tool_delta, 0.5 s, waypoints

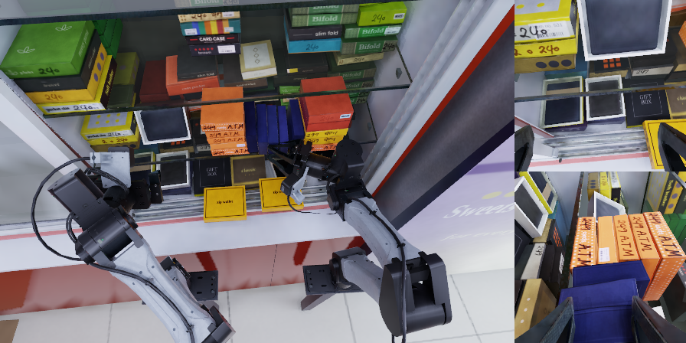R 36 625 413, -94 1 35, 0 -100 2, 44. L -280 582 326, -5 53 85, 100 2 5, 97. Camera 896, -1 87 50, 100 1 0

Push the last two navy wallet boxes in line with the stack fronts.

R493506501499499499499 L500500500500500500501
